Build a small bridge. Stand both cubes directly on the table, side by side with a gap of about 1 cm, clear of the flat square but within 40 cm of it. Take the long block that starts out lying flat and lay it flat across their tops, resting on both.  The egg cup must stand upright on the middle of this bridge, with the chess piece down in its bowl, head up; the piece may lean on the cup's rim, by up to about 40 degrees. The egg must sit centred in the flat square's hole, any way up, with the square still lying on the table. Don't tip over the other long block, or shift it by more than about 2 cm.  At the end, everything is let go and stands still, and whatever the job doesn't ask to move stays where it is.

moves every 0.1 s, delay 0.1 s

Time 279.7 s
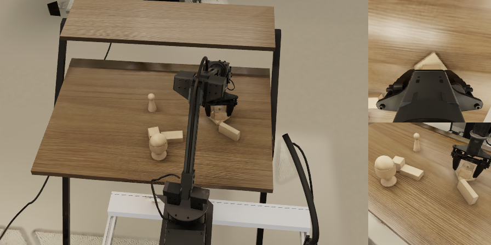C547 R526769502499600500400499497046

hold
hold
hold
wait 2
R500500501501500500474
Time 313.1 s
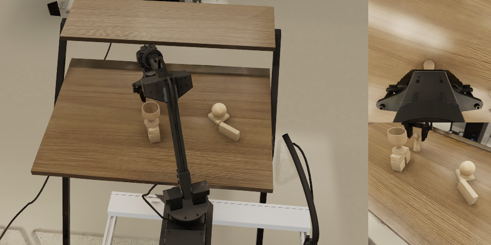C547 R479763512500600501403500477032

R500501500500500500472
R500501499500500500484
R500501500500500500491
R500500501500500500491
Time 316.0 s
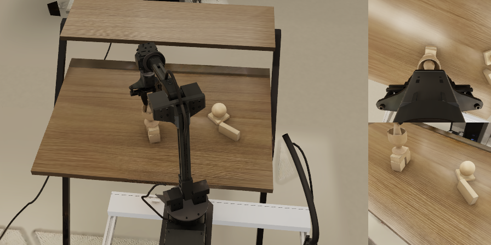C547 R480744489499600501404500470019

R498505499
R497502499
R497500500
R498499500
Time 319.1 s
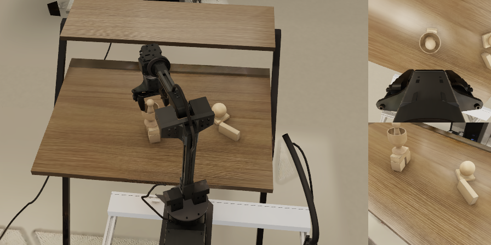C547 R483735476499600499405499470050

R503500492502500500500
R503499494
R501499496
hold
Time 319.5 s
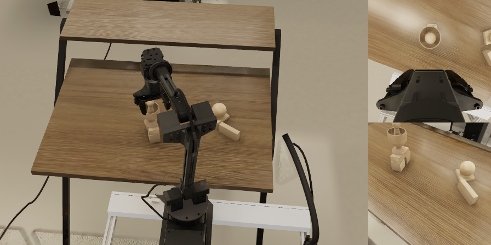C547 R483735474499600500405499470050

hold
hold
hold
hold
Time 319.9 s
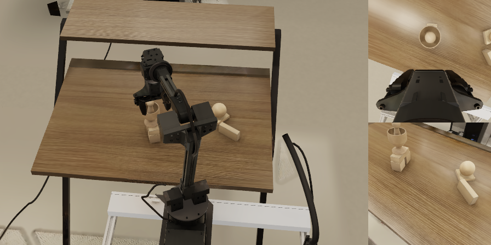C547 R483735474499600500405499470050

hold
hold
hold
hold
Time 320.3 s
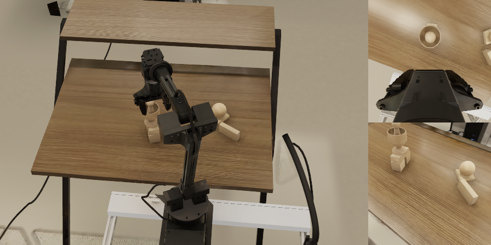C547 R483735474499600501405499470050

hold
hold
hold
hold
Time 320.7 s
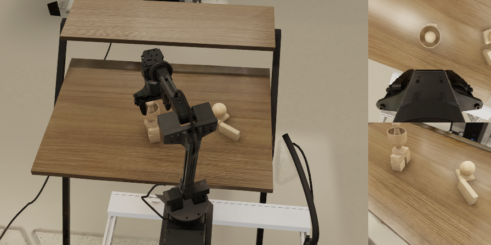C547 R483735474499600501405499470050

hold
hold
hold
hold
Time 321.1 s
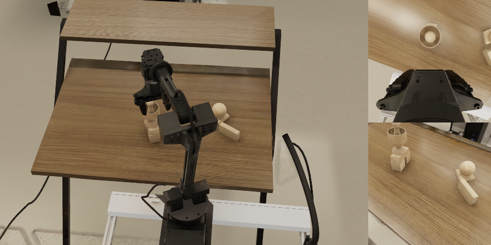C547 R483735474499600501405499470050

done
